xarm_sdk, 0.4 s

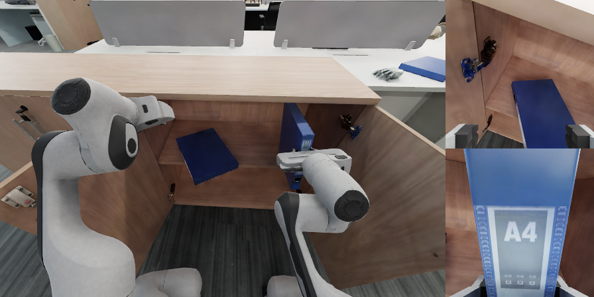R 374 -227 730, 93 -2 -36, 3 -99 15, 37. L 377 306 820, 67 0 -74, 25 -94 23, 75. Camera -59 38 1168, 70 4 -71, 5 -100 0
right.set_servo_cartesian([374.4, -227.4, 729.6, 158.1, -66.9, 22.2])
right.set_gripper_position(399)
left.set_servo_cartesian([376.7, 306.0, 820.0, 162.8, -38.8, 26.1])
left.set_gripper_position(812)

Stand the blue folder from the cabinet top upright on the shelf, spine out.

right.set_servo_cartesian([453.8, -235.2, 736.3, 177.9, -69.8, 2.0])
right.set_gripper_position(284)
left.set_servo_cartesian([376.8, 306.0, 820.0, 162.9, -38.8, 26.1])
left.set_gripper_position(817)
